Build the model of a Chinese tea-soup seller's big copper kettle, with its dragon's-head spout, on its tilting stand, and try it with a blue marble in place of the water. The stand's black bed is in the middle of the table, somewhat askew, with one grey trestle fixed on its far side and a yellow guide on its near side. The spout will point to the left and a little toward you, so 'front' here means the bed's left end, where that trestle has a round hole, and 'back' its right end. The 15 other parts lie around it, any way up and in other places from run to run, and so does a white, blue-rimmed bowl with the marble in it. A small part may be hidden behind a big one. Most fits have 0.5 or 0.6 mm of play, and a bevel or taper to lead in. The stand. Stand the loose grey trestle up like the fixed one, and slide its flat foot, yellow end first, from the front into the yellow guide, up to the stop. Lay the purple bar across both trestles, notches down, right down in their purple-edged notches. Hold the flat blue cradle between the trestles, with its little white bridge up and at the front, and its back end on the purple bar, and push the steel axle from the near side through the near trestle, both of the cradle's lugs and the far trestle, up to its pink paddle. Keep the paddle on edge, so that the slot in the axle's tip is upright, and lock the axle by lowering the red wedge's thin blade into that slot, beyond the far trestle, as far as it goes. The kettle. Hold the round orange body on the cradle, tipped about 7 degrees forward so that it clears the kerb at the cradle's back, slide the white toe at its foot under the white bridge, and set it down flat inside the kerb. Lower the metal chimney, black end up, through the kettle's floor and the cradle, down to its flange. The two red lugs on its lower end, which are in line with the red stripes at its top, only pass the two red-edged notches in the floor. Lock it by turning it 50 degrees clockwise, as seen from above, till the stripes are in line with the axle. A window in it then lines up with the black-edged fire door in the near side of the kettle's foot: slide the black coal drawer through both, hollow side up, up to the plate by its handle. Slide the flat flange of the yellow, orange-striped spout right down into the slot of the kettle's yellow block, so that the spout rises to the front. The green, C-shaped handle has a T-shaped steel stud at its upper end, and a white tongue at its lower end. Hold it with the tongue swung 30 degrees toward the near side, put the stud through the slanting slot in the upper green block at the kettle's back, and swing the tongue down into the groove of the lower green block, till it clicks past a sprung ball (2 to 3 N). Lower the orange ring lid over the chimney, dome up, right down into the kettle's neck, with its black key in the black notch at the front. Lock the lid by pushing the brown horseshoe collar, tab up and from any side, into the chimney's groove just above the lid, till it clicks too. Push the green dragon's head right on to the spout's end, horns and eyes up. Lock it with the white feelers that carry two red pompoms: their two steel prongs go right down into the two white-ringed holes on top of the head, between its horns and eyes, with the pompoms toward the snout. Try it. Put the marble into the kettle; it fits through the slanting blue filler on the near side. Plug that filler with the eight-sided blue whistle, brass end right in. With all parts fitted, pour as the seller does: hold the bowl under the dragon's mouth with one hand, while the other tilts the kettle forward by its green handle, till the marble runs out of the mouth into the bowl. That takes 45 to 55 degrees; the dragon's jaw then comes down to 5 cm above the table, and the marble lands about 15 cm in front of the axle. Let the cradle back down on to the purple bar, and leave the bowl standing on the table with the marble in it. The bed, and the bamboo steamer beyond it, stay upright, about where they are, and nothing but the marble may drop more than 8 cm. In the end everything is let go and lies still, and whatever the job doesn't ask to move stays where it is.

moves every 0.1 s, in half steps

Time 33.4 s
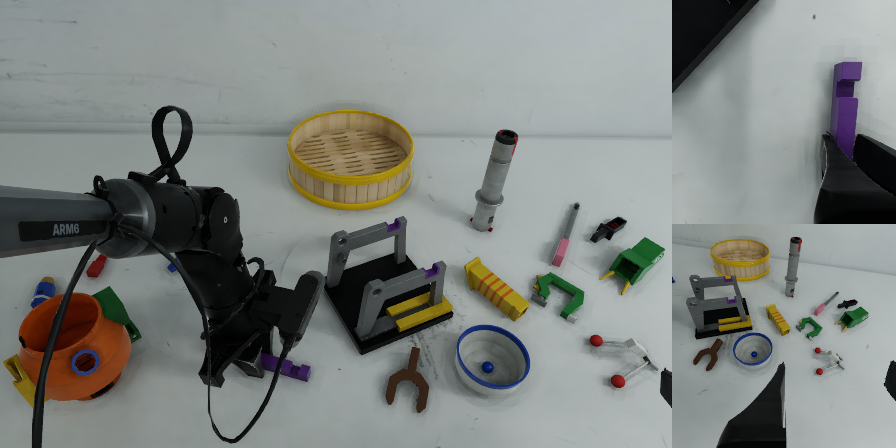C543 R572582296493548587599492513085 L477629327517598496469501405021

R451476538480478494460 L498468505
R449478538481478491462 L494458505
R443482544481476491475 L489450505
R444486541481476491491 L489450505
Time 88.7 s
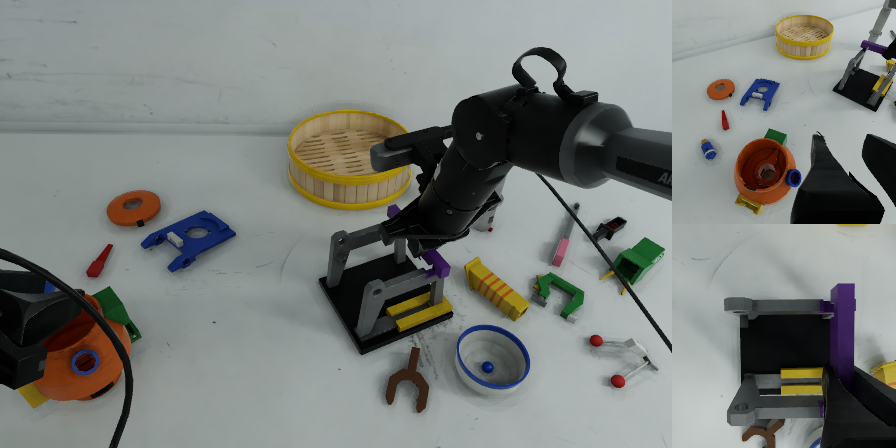C543 R525606353486594531591500542012 L444575311536555576590502456036

L504502498
hold
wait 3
R495502502
R490502507502500499490
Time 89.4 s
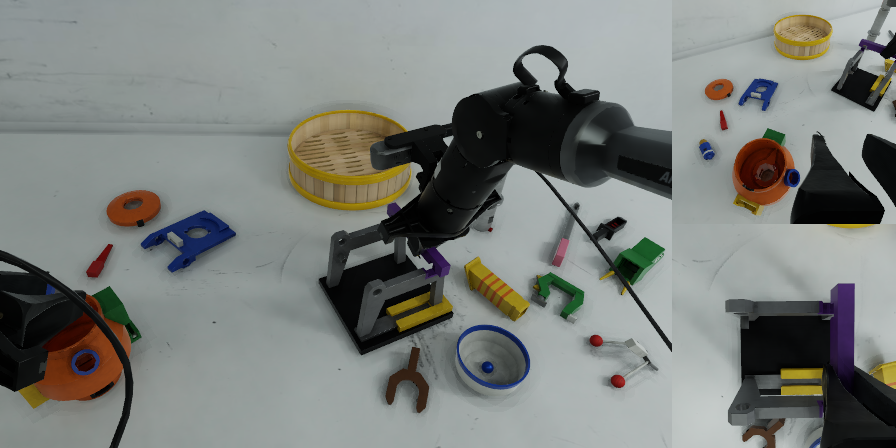C543 R524605353486594531591500542012 L444575310536555575590502456036

R492504506
R494508501
R498512501
R500512500
R500512500
R500514500
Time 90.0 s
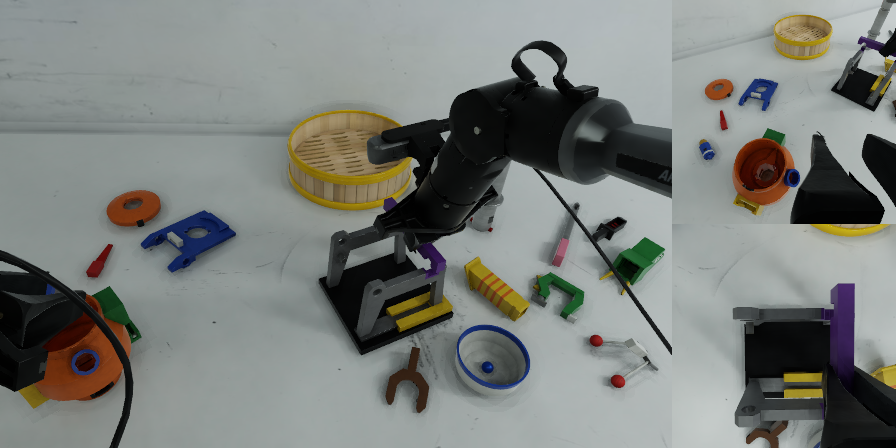C543 R523604354485593532591500541012 L444575310536555575590502456036

R500512500
R500510500
R500506500
hold
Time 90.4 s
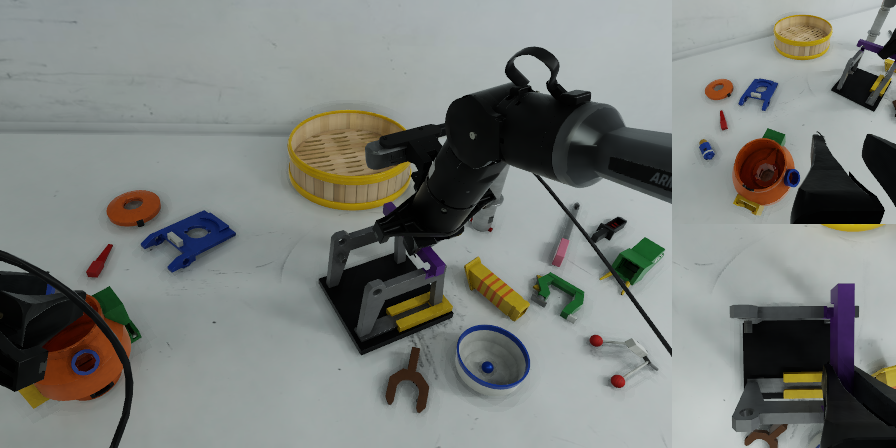C543 R523606354486594532591499541012 L444575310536555575590502456036

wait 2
R502504499
R503508501
R503512501
R503516501
R503516501
R503516501
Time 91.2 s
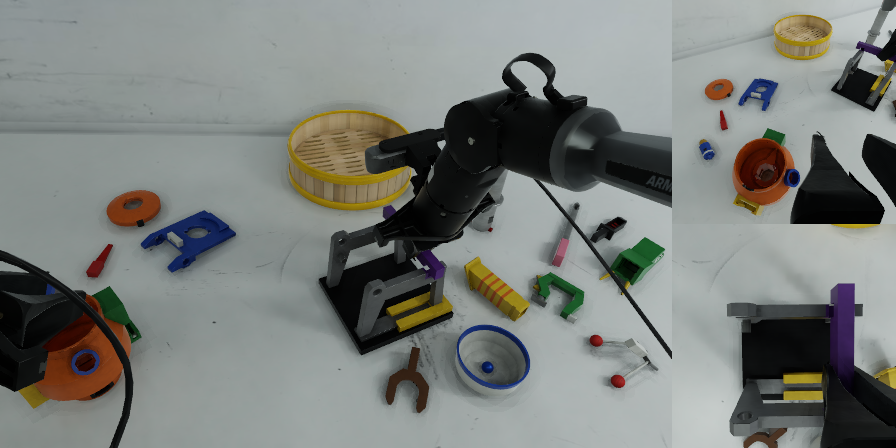C543 R523607354486594531591499542012 L444575310536555575590502456036

R501512502
R501508502
R503506501
R503504501
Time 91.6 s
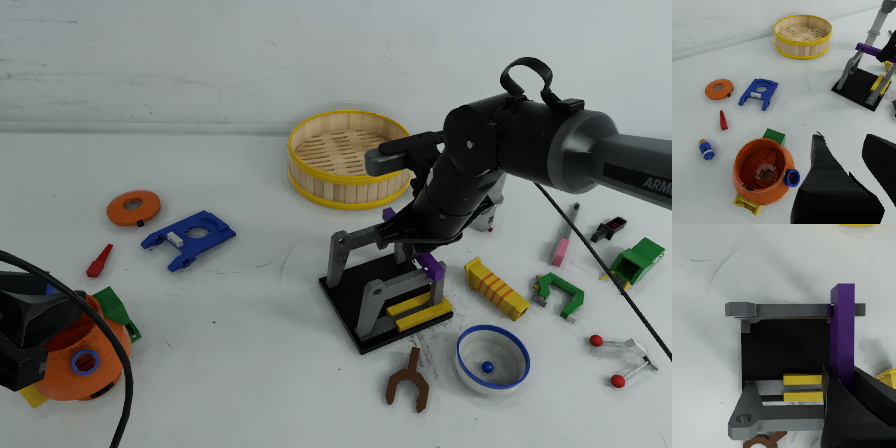C543 R523608354486594531591499542012 L444575310536555575590502456036

R503504501
hold
hold
hold
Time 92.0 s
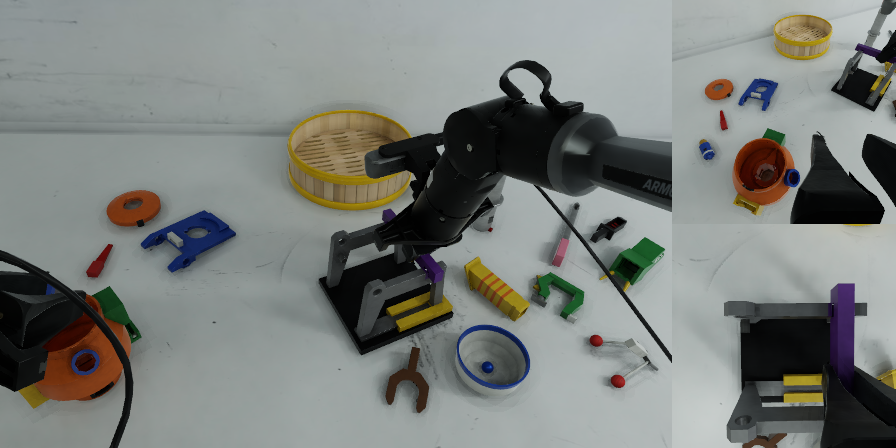C543 R523609354486594532591499542012 L444575310536555575590502456036

hold
hold
R500504500500500500509
R500508500
R500510500
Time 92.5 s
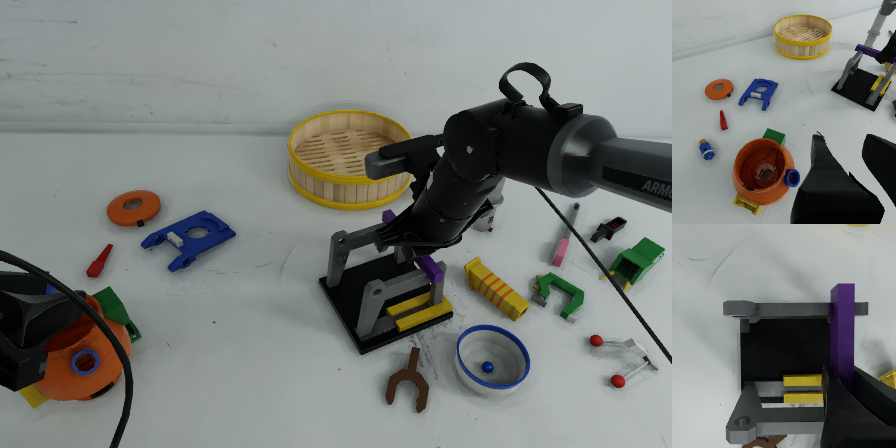C543 R523609354486594532591499542012 L444575310536555575590502456036

R500510500
R500512500
R500514500
R500512500
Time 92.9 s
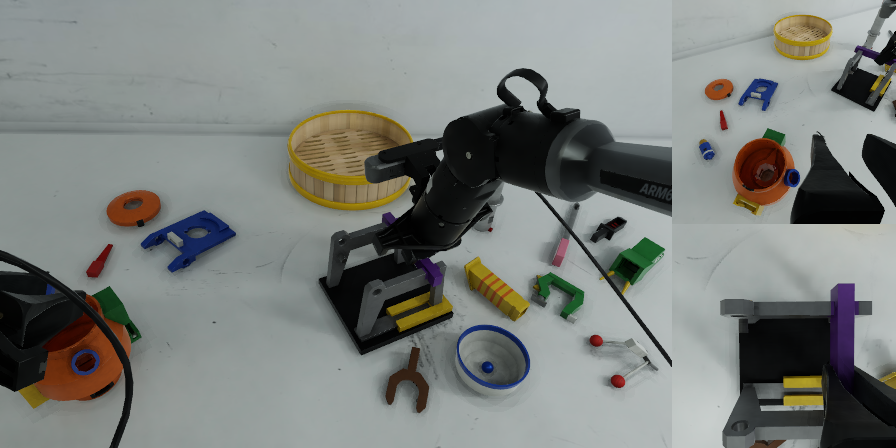C543 R523610354486594532591499542012 L444575310536555575590502456036

R500508500
R500504500
hold
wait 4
R500502500499500498521 L496496530497504503500
